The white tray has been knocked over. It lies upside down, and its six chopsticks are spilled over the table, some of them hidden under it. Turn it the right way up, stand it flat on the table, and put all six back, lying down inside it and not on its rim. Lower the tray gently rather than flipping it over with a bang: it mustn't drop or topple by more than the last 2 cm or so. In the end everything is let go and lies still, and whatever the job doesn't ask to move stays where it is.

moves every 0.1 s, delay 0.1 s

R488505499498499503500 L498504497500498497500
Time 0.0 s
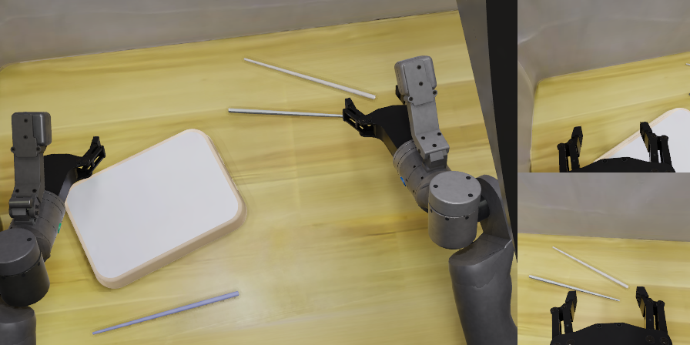C575 R542725343477559577596502528073e583713222 L431729326500561579600499500072e422714198

R477511499496499505500 L497509493501496495500
R469514499494498506500 L496513490501494493500
R465514498493498507500 L496514489500494493500
R468513499494499507500 L496512490500494493500e502497484
R467513499495498507500e491502509 L495512490500494493500e500496484
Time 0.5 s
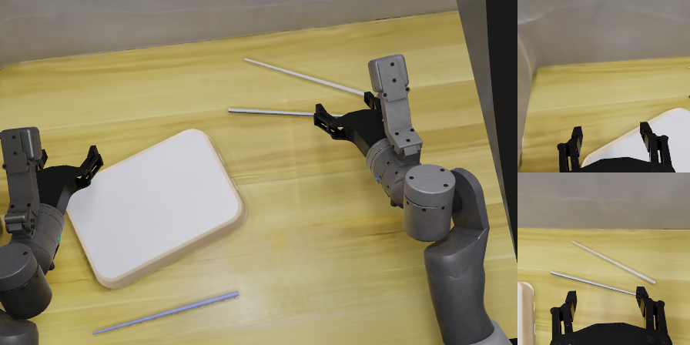C575 R528731342469563571595514529073e577715225 L429734322500560580599487509072e426714192

R467514499494498507500e494501510 L493514489500494494500
R470514499494498506500 L494513490501494494500
R468513499495498507500 L496514490500494493500
R467514498494498507500 L496515489500494492500
R468514498494498507500e494500511 L495514490500494493500
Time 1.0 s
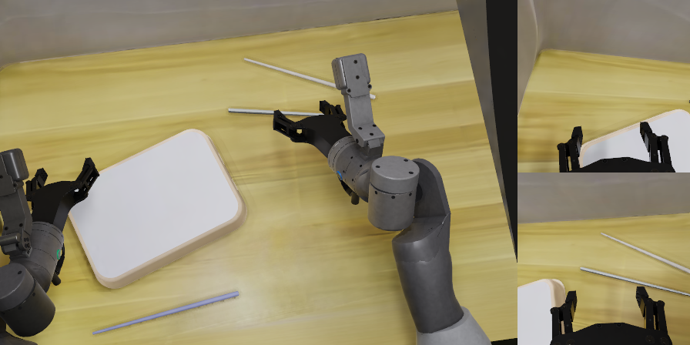C575 R512738341459566563591529530073e570716228 L427740317499558581595476519072e430713185

R468513499494498507500e498499513 L495515489500494493500
R469515499494498505500 L495514489501493493500
R469513499495499506500 L495514489500494493500
R468513499495498507500e496499512 L496514490500494493500
R468514498494498507500e500498515 L494513490500494493500
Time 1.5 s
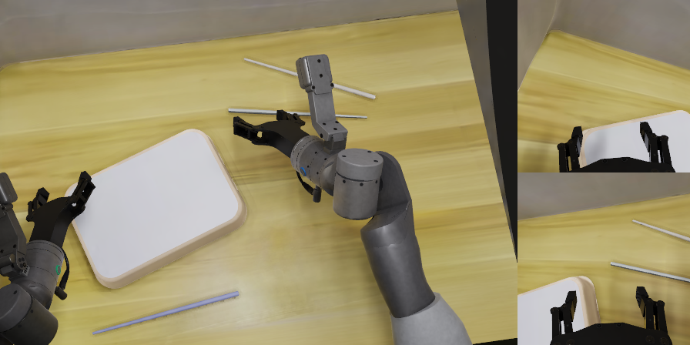C575 R495745340448566555585544529073e565717233 L424746312497557582589464529072e435712179

R474514499495498504500 L496513490500495493500
R483508499497499503500 L496509494500496497500
R484505500497499503500 L498508495500497497500
R483506500497499503500e505497512 L498507495500497496500
R484506499498499503500e509497513 L497507494500497497500
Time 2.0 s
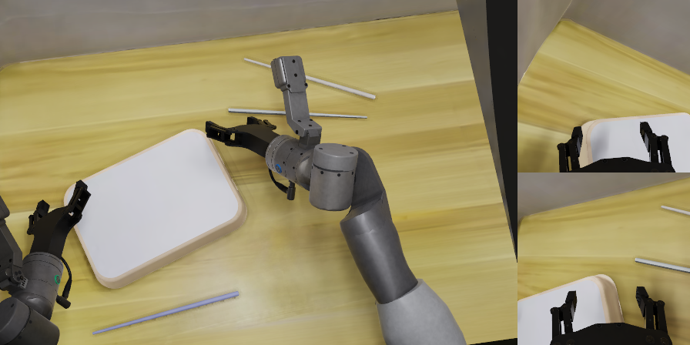C575 R484749339442565549581552526073e564716238 L423750309496557582584457534072e439712176

R491507500499499501500 L498505496500497498500e497497495
R491505499498499502500 L499505496500498498500e496497496
R492503499 L499505497500499498500
R492503499499500502500e504498508 L498505497
R491503499498499502500e506497509 L498504497500499498500
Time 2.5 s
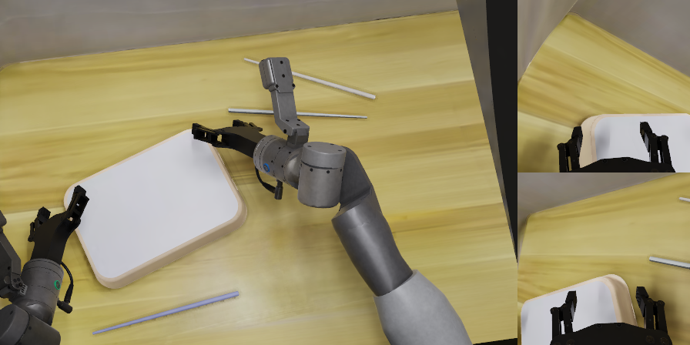C575 R480751339439564547579556526073e565715241 L422752308495557582581454536072e439711174

R495505500 L499504497
R495503501 L499503498500498499500
R497502500 L499502499
Le496499499
Le495499499
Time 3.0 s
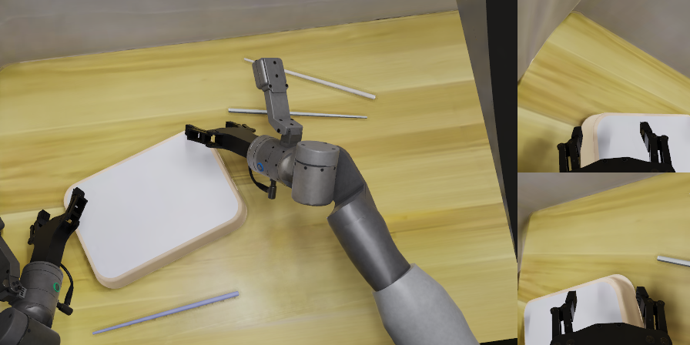C575 R479753339439565546579556526073e566715243 L422752307495556583579452538072e440710174

hold
hold
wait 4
R498510499500500501500 L501510500
R497520499 L501520499
R496525496 L503524500
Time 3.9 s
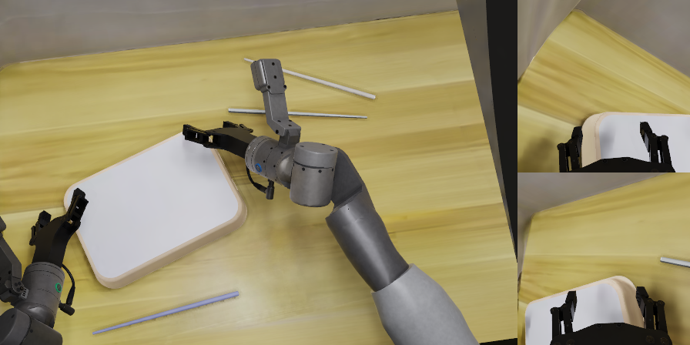C575 R477756339438564546578557526073e566715243 L422757307495556583579452538072e439710174

R496521496 L504521501
R495517496 L504516502
R496513497499500500500 L503511502
R494507496e502499504 L505505504
R493502497e503499505 L507501505
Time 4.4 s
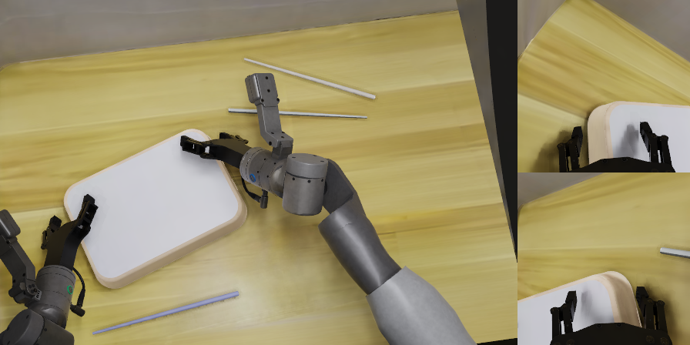C575 R474763337438564545578557525073e565715243 L424765307495557582579453538072e439711175

R495501497 L508499505
R496501497 L506500504
R495501497 L506499505e496501503
R494501496 L506499505e496501503
R493501495 L508499504
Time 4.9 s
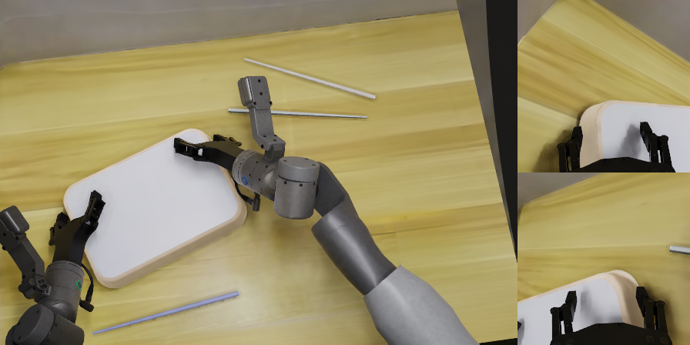C575 R473764337439565546579556525073e565714244 L426765309494557582579453539073e439711176

R494500495 L507499503
R494500494e503499503 L507499503
R494500494e504499503 L506499502
R494501494 L507499502
R494500494 L507499502
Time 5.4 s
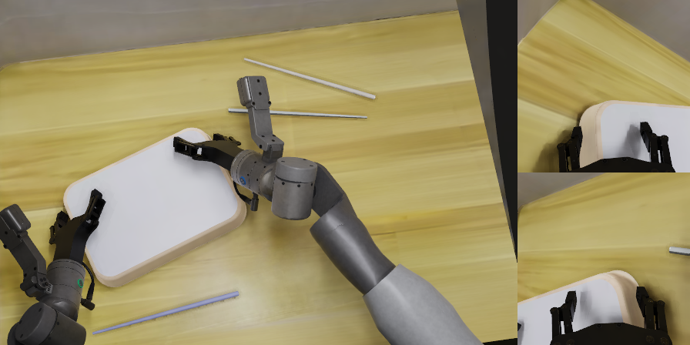C575 R473764337440565547579555525073e566714245 L426765309493557582579454539073e439712176

R495500494 L507499502
R495500494 L507499502
R495501494 L507499502
R495493493499500503500 L507491502501499496500
R495486493499502505500 L506483501503497494500
R496479493500504508500 L506475501505496493500
R496477492500504508500 L506474500506496493500
R498476489500504509500 L506471498506495492500e504494489
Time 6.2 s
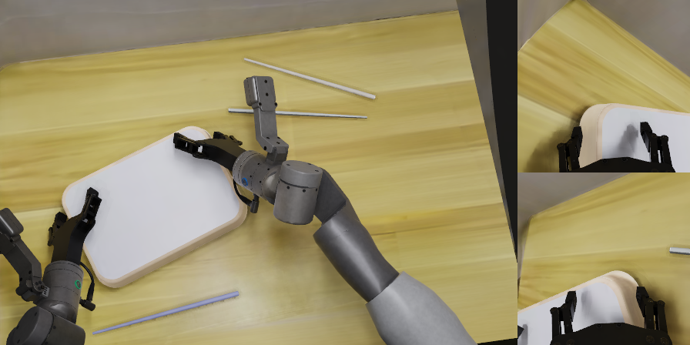C575 R474757337439561551577560520073e567715241 L426758308492554584573446542073e443710173

R499473488500505510500e509502483 L507469496507494490500e502493487
R502472486500505511500e511502480 L509467494508495490500
R504472484501504511500 L510468492508495489500
R501484487500502507500 L509479496505497493500
R496495490499499503500 L507491501502500498500e497498497
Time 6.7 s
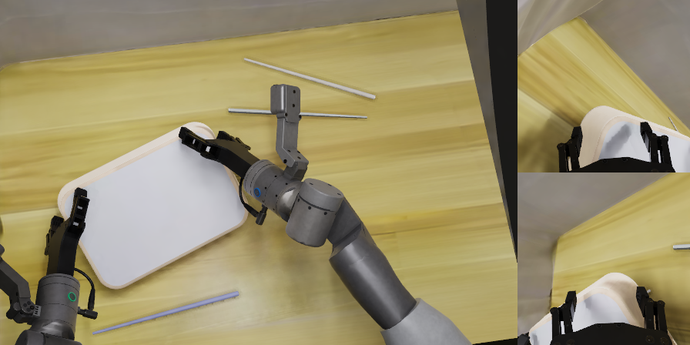C575 R477745334436550559569571514073e571716233 L427746304489547588559432544073e446707168

R494498493 L506495503e493499500
R494499494 L507496502
R494499494 L507496502
R494499494 L507496503
R495499494 L507496503
R494499494 L507496503
R507488492500501506500 L518485500505499494500
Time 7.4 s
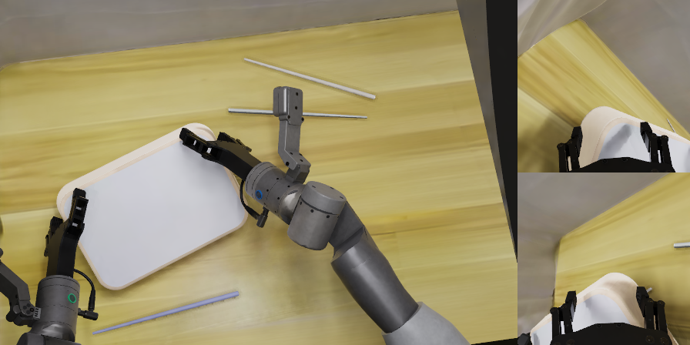C575 R477745333436550559569571514073e573716230 L427746304489547588559432544073e446706166

R521477490501503511500 L528474498509497490500
R528479491502502512500 L535474499510500490500e500490487
R528484493502500511500 L536479501509503493500e489492490
R527488494502499509500 L536483502508505495500
R527488494503499509500 L536483505509506495500
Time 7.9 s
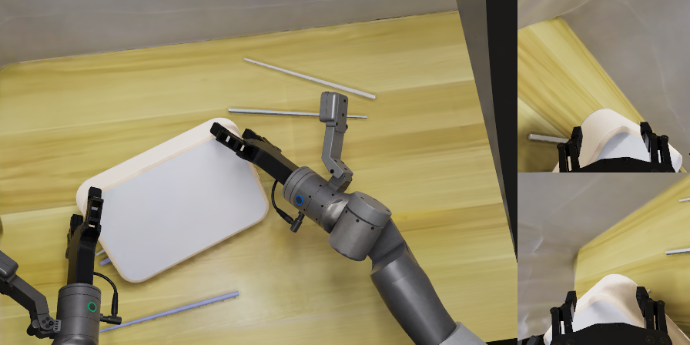C575 R492735333431535564556582515073e582713223 L439736304491535593550420534073e446703162

R528487493504499509500 L535483506510508496500e487499499
R527489492504499509500 L534485506510508496500e483500501
R527489492505499509500 L534487507510511497500
R528490492505499509500 L535485508511513497500
R520495491503498506500 L528488507508511498500
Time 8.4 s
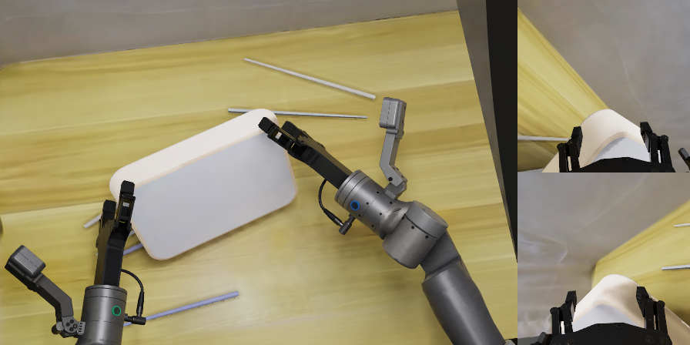C575 R509727333428516567542587524073e592709216 L452729307506517598549414512073e441703163

R521495491505497506500 L528489506509512498500
R526491490508497509500e509493489 L533486507512515499500
R515498491503498505500e504496492 L524491504507510499500
R515500491503497504500 L524493504507511499500
R522494490508496506500 L530491505511515499500
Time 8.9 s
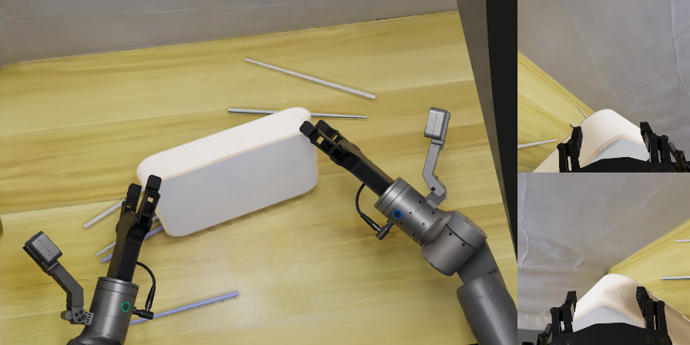C575 R521724331425501566532588535073e597705213 L462725310523503597549414491073e436706168

R527498489509496505500 L535491506511517500500
R526499488509496503500 L535492506511517502500
R525500488509497501500 L535493505511517503500
R524501487509497499500 L535495504510517504500
R522502487510497497500 L535496504510517506500
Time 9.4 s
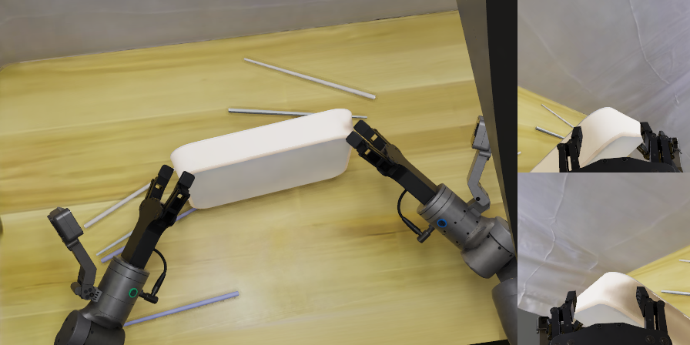C575 R537722328423485563527581552073e602702213 L475723314548487587548421462073e429710179

R521502487511497496500 L534496504511517507500
R519502487510497495500 L533497503511516507500
R519503487510498493500 L533499503511515508500
R517503487511499492500 L532499502511514508500
R515504487510499491500 L531499502511514508500
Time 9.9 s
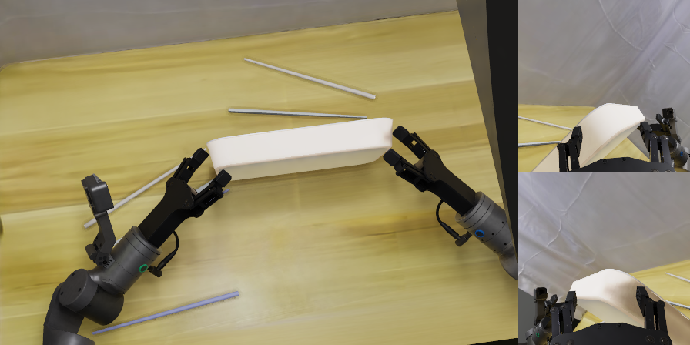C575 R550722324421481559535564568073e606699213 L489723317570482569547438437073e424714195

R514505487510499490500 L530500501512513509500
R513506487510498490500 L529501501513513510500
R512507488510498490500 L528502501513513509500
R511506488511499489500 L528502502513513508500
R511508486511500489500 L527504501513512507500
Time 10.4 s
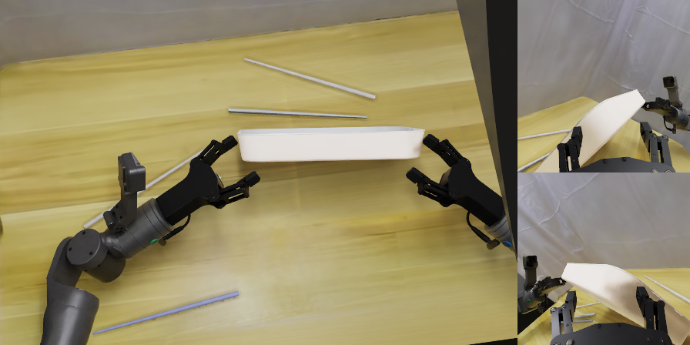C575 R561726319419486556548538579073e609696212 L500727320586483548541465416073e423715210

R510511485510501490500 L526505500514512507500
R506516477510502490500 L523511491514508507500
R501519470511502491500e501494485 L520515483515504506500
R498513478506501495500e505493492 L515511484508503503500
R493513477500503499500 L510509478502496500500
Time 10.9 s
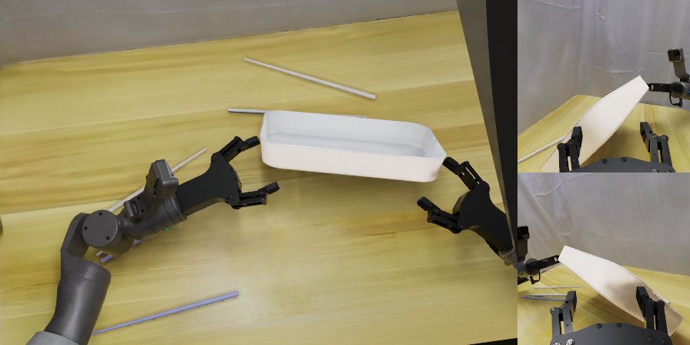C575 R565732311420488559557518580073e608695207 L506733317591485539537487408073e425715215

R489514470500506502500 L508511469501489500500
R489512474500504502500 L507510471499492499500
R490511477497505503500 L508509473496492499500
R489514474495507504500e493493477 L508512472494488500500
R489519471490507504500e495490476 L507517468488490499500
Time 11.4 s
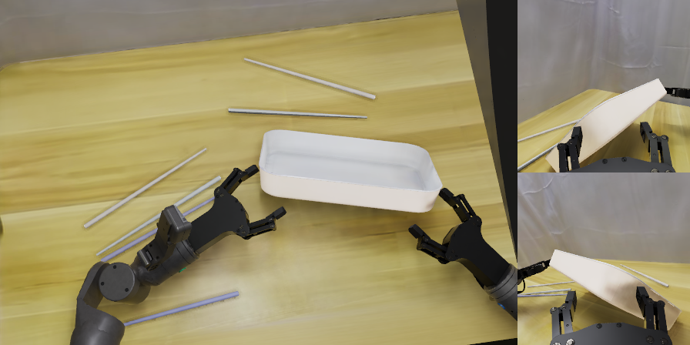C575 R563739300430487570567522571073e606693197 L507739307580487559557484419073e426715200

R488520474487505504500 L506517472484493499500
R488517478486503503500 L505515478483496500500
R489516482486502502500 L505513482483499499500
R489515485486501501500 L505512486483499498500
R489515487485500501500 L505512488482499499500
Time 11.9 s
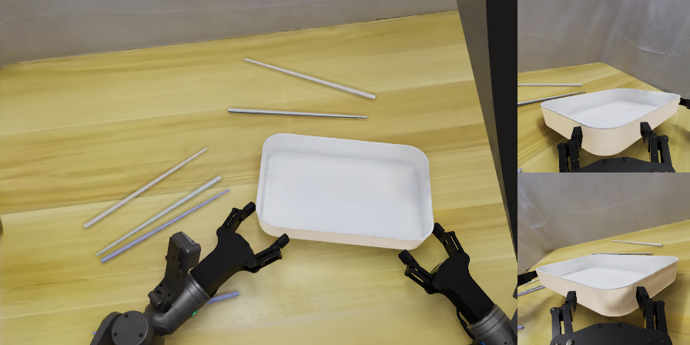C575 R562749292438504579573540555073e605687188 L507749298573507568565460435073e426713186

R489515489485500501500 L505513490482500499500
R489516490485500501500 L505512492483500499500
R490508493492499501500 L505506494490500499500
R491505495494499501500 L506504496493500498500
R492509496492499501500 L507507496490500498500
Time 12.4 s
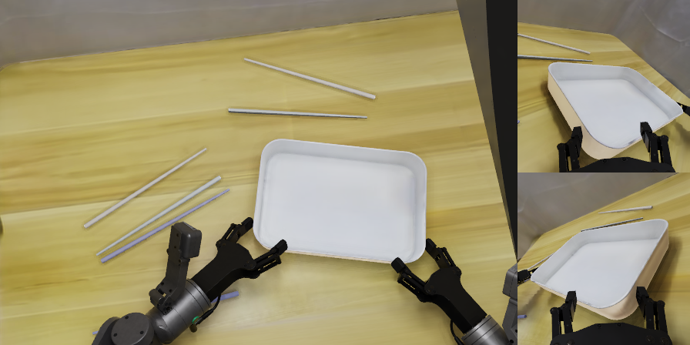C575 R561757289441521578575550543073e607683186 L506756296571524566566445449073e427712183

R491508496492499501500 L506507497490500499500
R491505497494499501500 L507502498494500498500
R491503497496499501500 L507500499495500498500
R491503497496498501500 L507502499495501498500
R491504497495498502500 L506503499495501499500
